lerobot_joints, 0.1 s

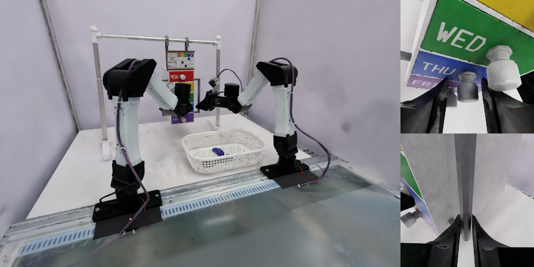R joints 17 103 49 56 -28 1, 449 -81 183, 70 71 2, 71 -70 0, 12. L joints -45 99 55 32 -37 -37, 411 21 178, 98 -12 -17, -2 -87 49, 39. Camera -499 243 456, 86 -30 -40, -33 -94 0
{"right_j1.pos": 17.4, "right_j2.pos": 103.0, "right_j3.pos": 48.7, "right_j4.pos": 56.0, "right_j5.pos": -28.4, "right_j6.pos": 0.8, "right_grip.pos": 13, "left_j1.pos": -44.8, "left_j2.pos": 99.0, "left_j3.pos": 55.3, "left_j4.pos": 32.1, "left_j5.pos": -37.0, "left_j6.pos": -36.9, "left_grip.pos": 44}

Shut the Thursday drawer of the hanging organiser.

{"right_j1.pos": 17.4, "right_j2.pos": 102.9, "right_j3.pos": 48.7, "right_j4.pos": 55.9, "right_j5.pos": -26.8, "right_j6.pos": -0.7, "right_grip.pos": 0, "left_j1.pos": -48.2, "left_j2.pos": 95.4, "left_j3.pos": 51.2, "left_j4.pos": 31.9, "left_j5.pos": -39.0, "left_j6.pos": -38.2, "left_grip.pos": 45}
